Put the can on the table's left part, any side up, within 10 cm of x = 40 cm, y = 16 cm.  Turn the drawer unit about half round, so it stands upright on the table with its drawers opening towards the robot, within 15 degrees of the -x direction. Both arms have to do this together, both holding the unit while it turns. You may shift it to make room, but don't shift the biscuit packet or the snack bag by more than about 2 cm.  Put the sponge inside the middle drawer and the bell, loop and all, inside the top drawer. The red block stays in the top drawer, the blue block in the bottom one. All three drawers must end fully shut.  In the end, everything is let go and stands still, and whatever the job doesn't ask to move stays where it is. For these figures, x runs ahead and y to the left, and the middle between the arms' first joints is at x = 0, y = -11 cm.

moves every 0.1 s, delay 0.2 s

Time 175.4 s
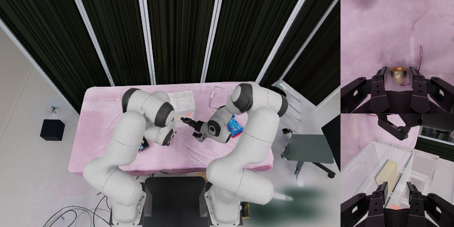C560 R512803416424532556458409496032e583669362 L487833388500600500529500596038e471669356

R500500500500500500468 L500499500500501500463
R500500500500500500468 L500500499500501500463
R500500500500500500472 L500500500500500500465
R500500500500500500480 L500500500500500500474
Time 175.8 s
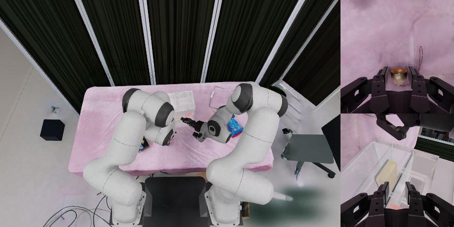C560 R512804416424533556458409496020e583669362 L487833388500600500530500595026e471670356

R500500500500500500481 L500500500500500500475
R500500500500500500481 L500500500500500500475
L500500500500500500475
hold
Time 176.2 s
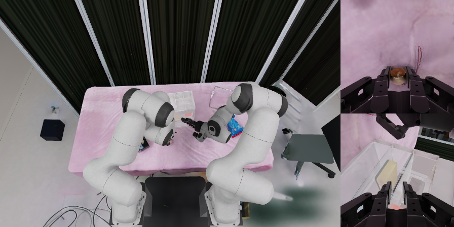C560 R512804416424533556458409496019e583669361 L487833388500600500530500596025e470667355

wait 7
R501500492 L500485500
R502499483 L500470500
R502499483 L499471499
R502499479 L499474493499501500490
R502499478 L500476489500503500490
R502498474 L501472488
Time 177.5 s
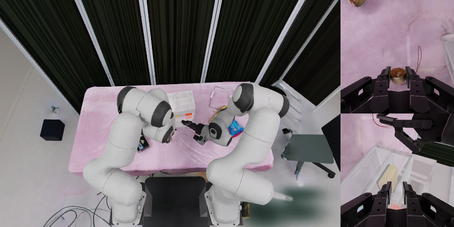C560 R512804410424532556459409496019e584668361 L487824388500600500530500595025e468660351

R502498476 L502473482501504501490
R501498479 L502480475501505502490
R502498477 L503479470502506502490
R501498483 L502484481502504501490
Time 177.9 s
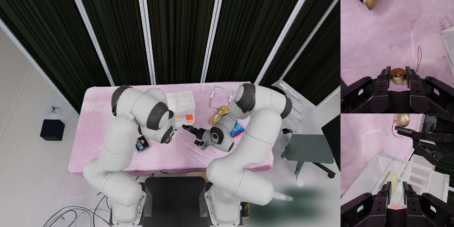C560 R513804401424532556459409496019e585667360 L488813382500600501535500594025e467651344

R502498485 L500482484501505500490
R502498484 L501480482501507501490
R502498478 L503472475502508501490e496476463
R502498483 L503480481501505501490
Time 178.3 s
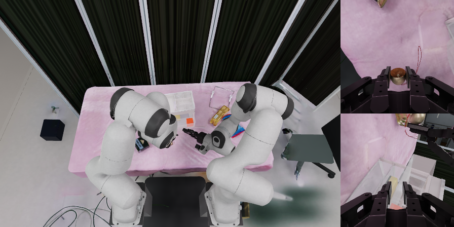C560 R514803394424533556458409496019e586667359 L489805372499600503544498590025e467643333

R501498494 L503483484501509501490
R500498501 L502480485501515502490
L504481485501510501490
L505484485501511501490
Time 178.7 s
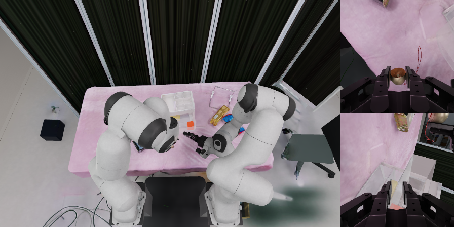C560 R515803390424533556458409496019e587666358 L491796365498600505558497582025e465636323

L503487491501517502490
L507483492501519503490
L508482495500518502490
L505486510499518502490
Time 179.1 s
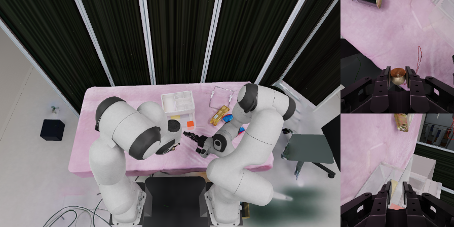C560 R515803390424532556458409496019e587666358 L494789359497600507575498567025e461632315

L505488517499519502490
L506490527499518502490
L507493531499518502490
L504498521499511502490
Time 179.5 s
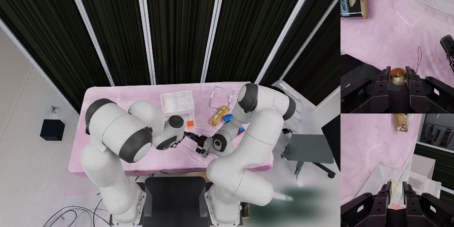C560 R514803390424532556458409496019e587666358 L496785364496600507589500546025e457630313

L504499522499510501490
L506499526500515501490
L503499526500511500490
L503500525500511501490
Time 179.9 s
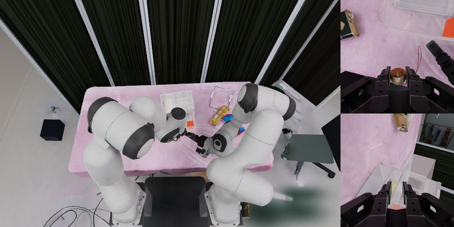C560 R514803390424532556459409496019e587666358 L498783375495600507596503527025e458631315

L507500525500516500490
L506499523500511500490
L502500522499509500490
L505499518499511500490
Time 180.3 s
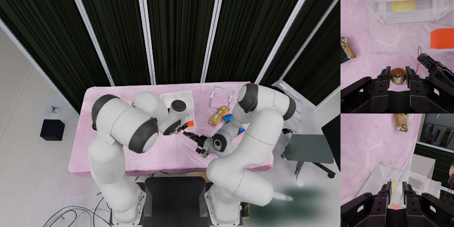C560 R514803390424532556459409496019e587666358 L499782386496599509600503508025e460633320

L505499525499510499490
L503501517499507500490
L503501511499505499490
L504499509499503499490
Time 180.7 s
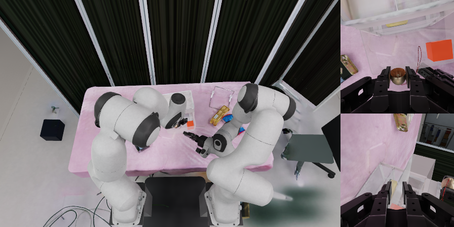C560 R515803390424532556459409496019e587666358 L499782396497600509600503493025e461635324

L502500512499503499490
L502500509
L503501506500502500490
L503500506
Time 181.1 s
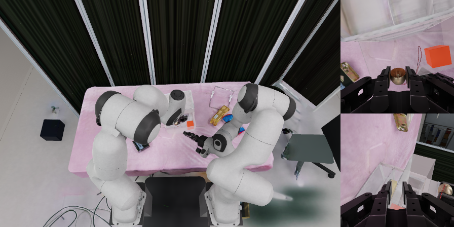C560 R515803390424532556458409496019e587666358 L500782400498600509599503489025e461636327

L502500507499502500490
L501500508499503500490
L501500505
L502501501
